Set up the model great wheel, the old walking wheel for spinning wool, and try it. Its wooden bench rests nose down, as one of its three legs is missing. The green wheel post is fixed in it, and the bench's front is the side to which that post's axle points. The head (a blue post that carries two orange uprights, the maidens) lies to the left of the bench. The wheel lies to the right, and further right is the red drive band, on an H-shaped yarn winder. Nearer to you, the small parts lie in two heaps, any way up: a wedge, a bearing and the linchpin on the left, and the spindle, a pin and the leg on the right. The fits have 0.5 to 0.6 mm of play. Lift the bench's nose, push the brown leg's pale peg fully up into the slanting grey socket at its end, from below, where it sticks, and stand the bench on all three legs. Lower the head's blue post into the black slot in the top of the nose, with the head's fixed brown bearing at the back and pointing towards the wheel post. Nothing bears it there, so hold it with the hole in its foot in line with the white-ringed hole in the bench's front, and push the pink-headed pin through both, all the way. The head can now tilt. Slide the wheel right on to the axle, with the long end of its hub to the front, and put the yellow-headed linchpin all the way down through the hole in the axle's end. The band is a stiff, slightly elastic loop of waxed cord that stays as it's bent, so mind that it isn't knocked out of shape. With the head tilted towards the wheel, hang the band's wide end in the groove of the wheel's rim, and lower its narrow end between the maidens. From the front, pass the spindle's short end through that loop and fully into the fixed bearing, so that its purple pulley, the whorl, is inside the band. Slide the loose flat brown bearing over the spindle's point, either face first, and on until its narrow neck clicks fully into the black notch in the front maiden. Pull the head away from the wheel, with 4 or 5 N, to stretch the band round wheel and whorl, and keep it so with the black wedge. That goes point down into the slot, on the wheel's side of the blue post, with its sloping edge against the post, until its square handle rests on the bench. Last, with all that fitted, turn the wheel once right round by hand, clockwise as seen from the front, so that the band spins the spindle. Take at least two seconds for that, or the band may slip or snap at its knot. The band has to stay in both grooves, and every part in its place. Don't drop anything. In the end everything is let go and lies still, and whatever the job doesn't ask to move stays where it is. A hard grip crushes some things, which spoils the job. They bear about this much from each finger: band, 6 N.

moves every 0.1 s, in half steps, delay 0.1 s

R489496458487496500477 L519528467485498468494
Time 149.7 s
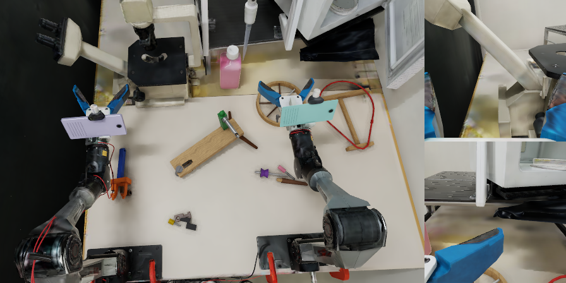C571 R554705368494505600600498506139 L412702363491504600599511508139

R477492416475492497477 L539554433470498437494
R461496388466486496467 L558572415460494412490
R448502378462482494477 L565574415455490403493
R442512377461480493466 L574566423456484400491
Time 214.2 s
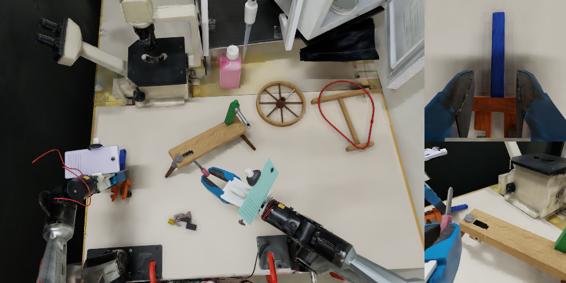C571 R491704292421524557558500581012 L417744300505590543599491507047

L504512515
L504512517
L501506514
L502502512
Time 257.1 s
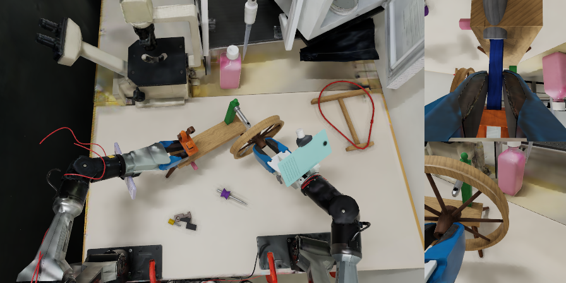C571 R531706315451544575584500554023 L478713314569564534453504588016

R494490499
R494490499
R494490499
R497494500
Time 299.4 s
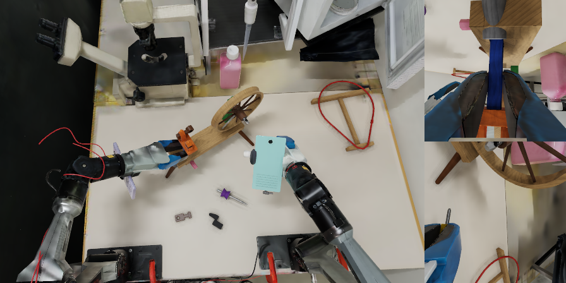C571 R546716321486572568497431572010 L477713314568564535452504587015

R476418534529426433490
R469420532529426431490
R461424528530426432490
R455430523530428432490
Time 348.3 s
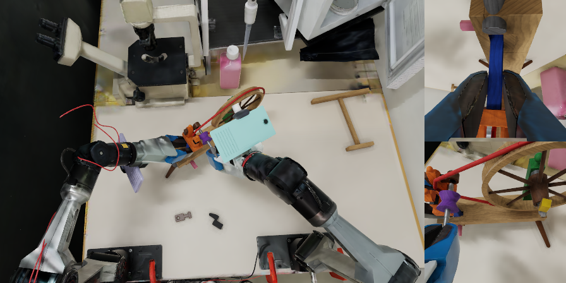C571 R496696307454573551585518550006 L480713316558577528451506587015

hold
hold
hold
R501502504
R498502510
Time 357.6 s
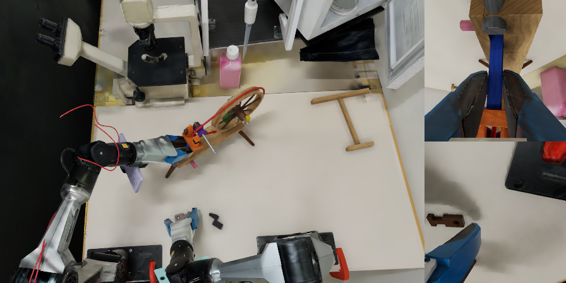C571 R469745264488591539404499472070 L480713316558577528451506587015

R502514509
R503516510
R505512509
R506506511
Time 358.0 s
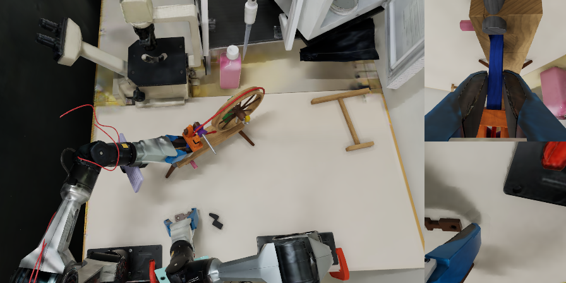C571 R469747263487591539404499471070 L480713316558577528451506587015

R505504509
R508502509
R506502508
R506502508
R505502506
R504500505
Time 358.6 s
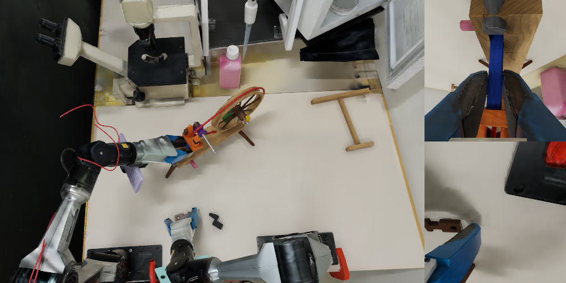C571 R469748264488591539404499472070 L480713316558577528451506587015

hold
hold
hold
R500500500503500500460
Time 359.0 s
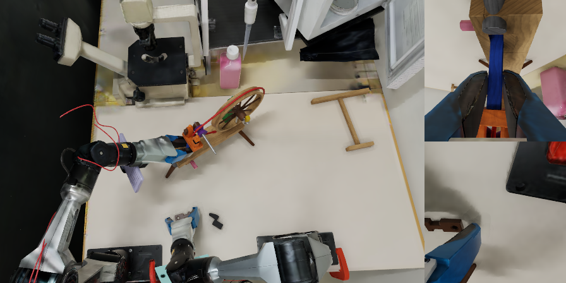C571 R469748265488591539404499473070 L480713316558577528451506587015

R500500500503500500460
R500500500500500500460
R500500497500500500460
R500500497500498500460
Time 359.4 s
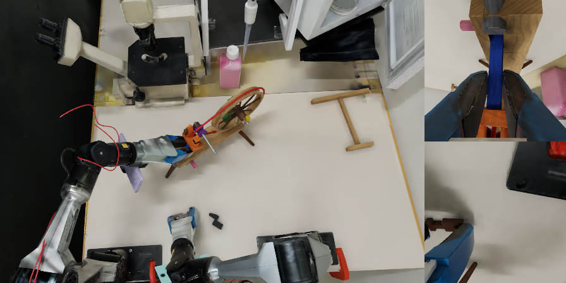C571 R469748265488591540404499473049 L480713316558577528451506587015

R500500497500500500460
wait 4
R501476504502494499490
R500452510503490495490
R503430536515462483490
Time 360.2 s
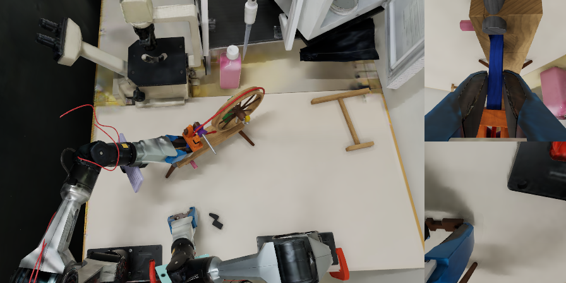C571 R470747265488591540404500472048 L480713316558577528451506587015

R506416559524438473490
R513414574531422465490
R522414582537416460490
R534418578539416456490
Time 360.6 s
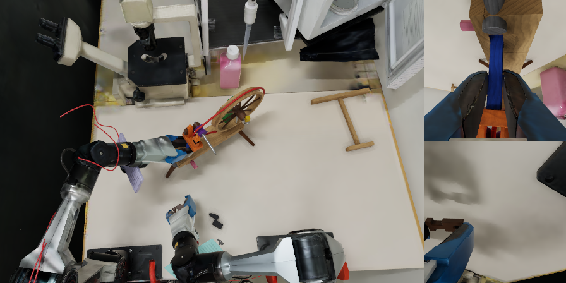C571 R470735273485588545420516443048 L480713316558577528451506587015

R539420571539416453490
R546424563541418452490
R549428555541418452490
R553434547542418451490
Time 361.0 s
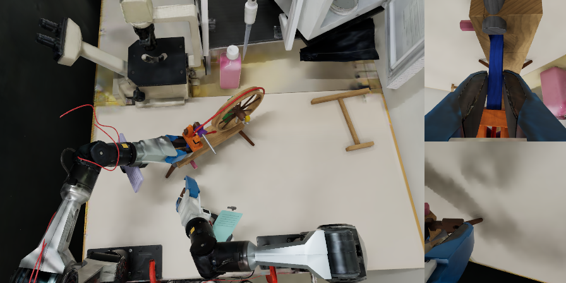C571 R476723283482582555462546419048 L480713316558577528451506587015

R552438543542420451490
R547444534544420452490
R545448528544420452490
R540452522547420452490
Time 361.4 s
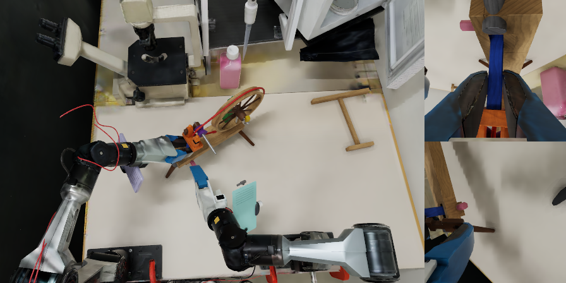C571 R486714290478574563515567427048 L480713316558577528451506587015

R539456517549420453490
R534460514552424453490
R529460510554424452490
R523460510557428452490
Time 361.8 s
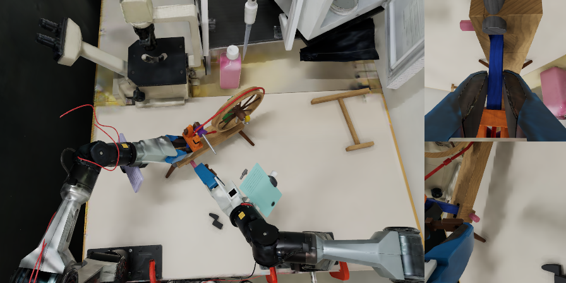C571 R493708292469566568555571456048 L480713316558577528451506587015

R521460507559428452490
R517460505561432454490
R512460503563434454490
R507458502568436453490
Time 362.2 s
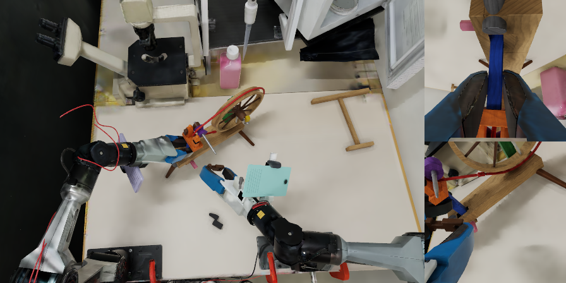C571 R498702294455553572583554512048 L480713316558577528451506587015

R504456502571438454490
R500466503547458470490
R496478501526478484490
R494486499509492498490
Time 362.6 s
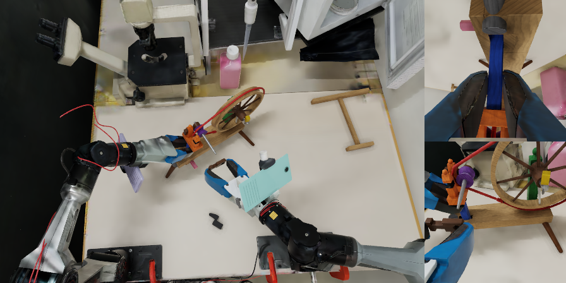C571 R499697295445542572583524550048 L480713316558577528451506587015

R496492498
R496492498
R496492498
R499494498
